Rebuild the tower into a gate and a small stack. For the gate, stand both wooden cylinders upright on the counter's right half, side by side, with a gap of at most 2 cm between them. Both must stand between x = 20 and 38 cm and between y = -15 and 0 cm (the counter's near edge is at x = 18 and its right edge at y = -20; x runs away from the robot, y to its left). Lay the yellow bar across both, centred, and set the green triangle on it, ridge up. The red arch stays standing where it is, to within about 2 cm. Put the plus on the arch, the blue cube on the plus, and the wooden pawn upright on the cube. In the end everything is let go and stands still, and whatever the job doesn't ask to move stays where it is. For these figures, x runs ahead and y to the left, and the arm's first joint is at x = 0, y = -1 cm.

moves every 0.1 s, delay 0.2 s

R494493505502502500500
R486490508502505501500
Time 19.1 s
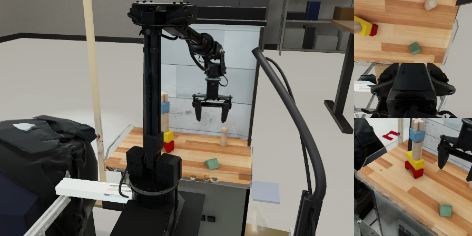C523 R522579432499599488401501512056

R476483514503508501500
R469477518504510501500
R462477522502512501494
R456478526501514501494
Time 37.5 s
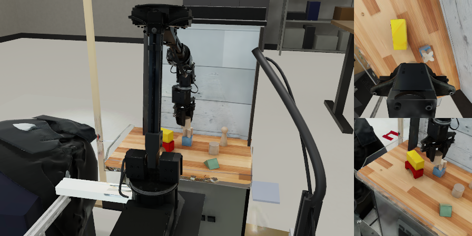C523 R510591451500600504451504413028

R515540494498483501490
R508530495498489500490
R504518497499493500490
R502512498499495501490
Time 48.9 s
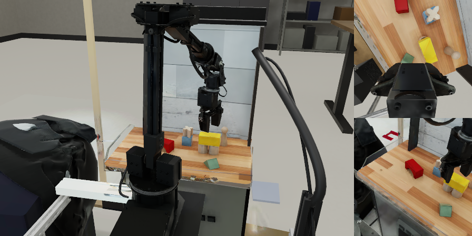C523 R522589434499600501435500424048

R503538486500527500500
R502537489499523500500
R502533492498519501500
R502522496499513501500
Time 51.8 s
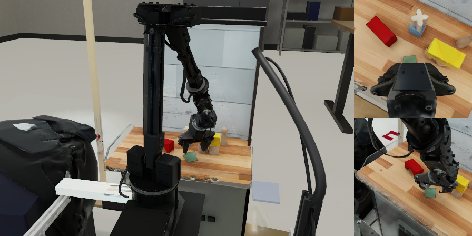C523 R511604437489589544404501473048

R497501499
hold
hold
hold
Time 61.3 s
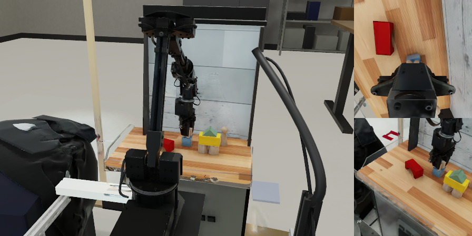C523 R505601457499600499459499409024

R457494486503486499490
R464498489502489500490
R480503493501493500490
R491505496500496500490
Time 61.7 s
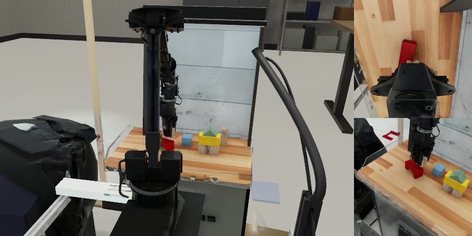C523 R491601452500600499476499403024

R497506499500497500490
R499507499500497500490
R498504500
hold
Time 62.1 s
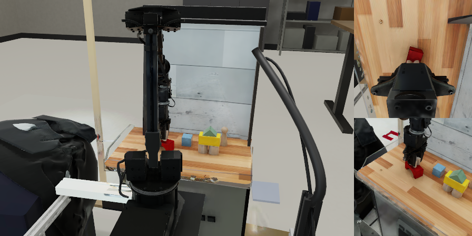C523 R490602452500600501479501402024

hold
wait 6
R500501499
R500503499
R500502500500500500521
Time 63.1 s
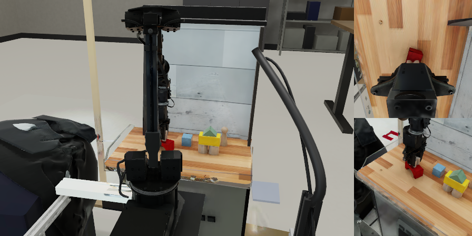C523 R489602452500600502479501402024

R500502500500500500521
R500502500500500500518
hold
hold
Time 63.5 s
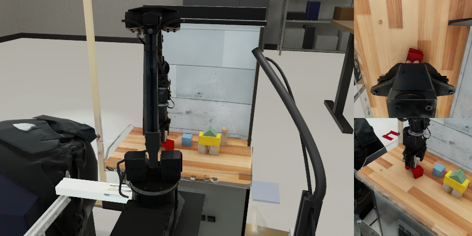C523 R489603452500600502479501402044

hold
R500490502
R500479504502500500500
R505473504
R509470506502500499500
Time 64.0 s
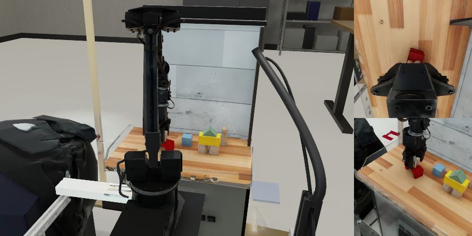C523 R489602451500600499479498402044

R513475507
R514483507
R525494509501501499505
R534502512500501499505
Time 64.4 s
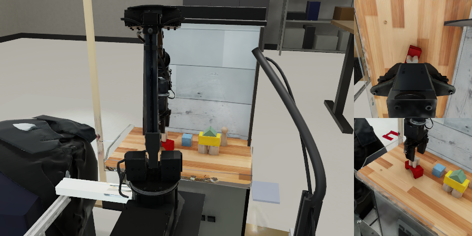C523 R491595453499600499480499402044

R541511515
R542520515500502499500
R531519509
R520515504
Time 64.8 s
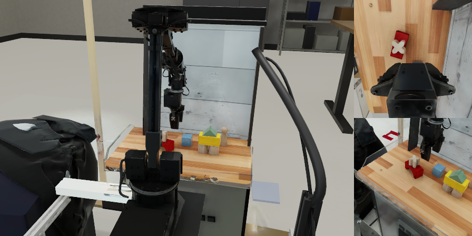C523 R503597459500600501481501402049

R509511501
R504510498500501500500
R503506498
R503502498
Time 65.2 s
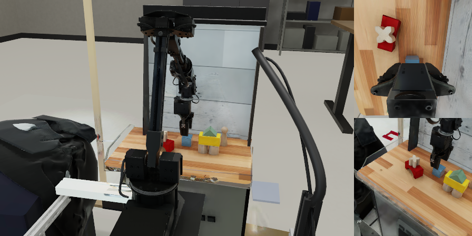C523 R507602460500600502479502402049

R503501499
R504500499
R504499499
R503499500
R503500499
R502500499
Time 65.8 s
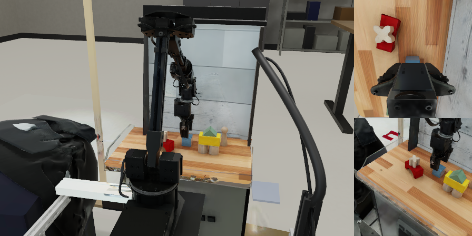C523 R507603459500600502479502402049

hold
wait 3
R500508500
R500517500
R500518499
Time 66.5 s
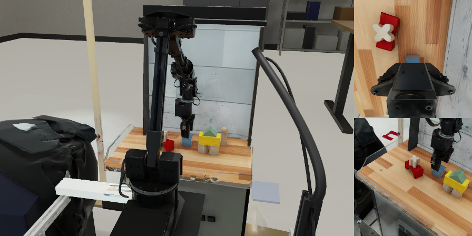C523 R508603460500600503479503402049

R500516498
R500508500499499500460
R500504499499500500460
R500502499499500500464
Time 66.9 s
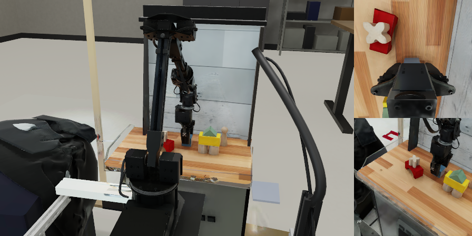C523 R508609460500600502479502402036

R499501500500500501471
R499501500500500501471
R500501500500500500471
R501489501500503499490
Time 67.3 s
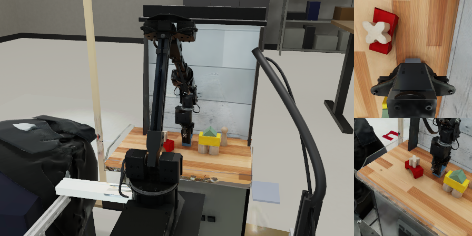C523 R508609460500600502480502402030

R502476504501506499490
R494462501501513499490
R486452500503518498490
R472455493503519498490
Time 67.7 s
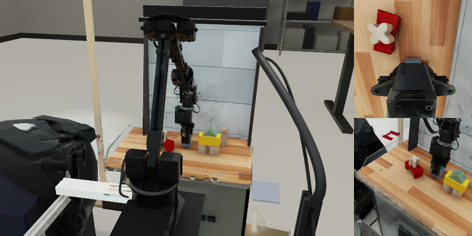C523 R507605457499600497469497405030

R460464487503519499490
R458481485502516499490
R462493488503513499490
R474503493502508500490
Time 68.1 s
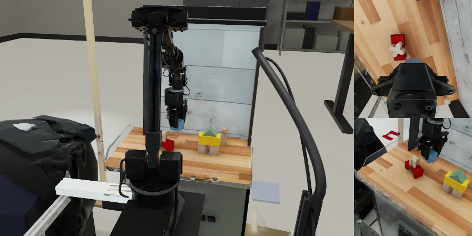C523 R496593453500600499441499419030

R485506497501503501490
R493506500500503501490
R496507500500503500490
R496503500
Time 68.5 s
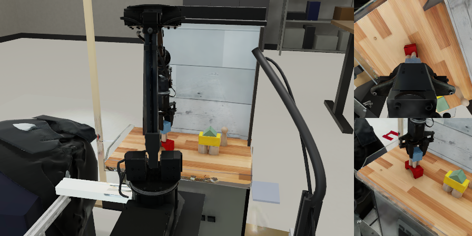C523 R490594451500600500434500425030

R496501500
R497500500
R497500500
R497500500
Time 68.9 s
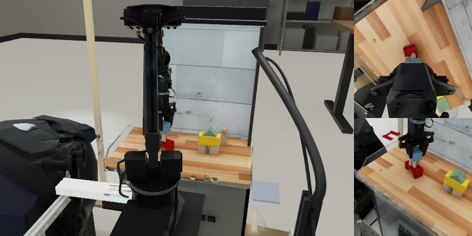C523 R490595452500600501433501426030

R497500500
R498500500
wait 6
R499502500
R500503500
R500503500500500500521
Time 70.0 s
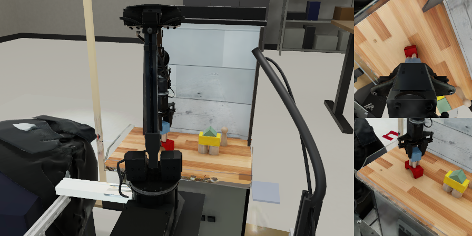C523 R489595452500600501433501426030

R499502500500500500521
R499502499499500500518
hold
R500502499
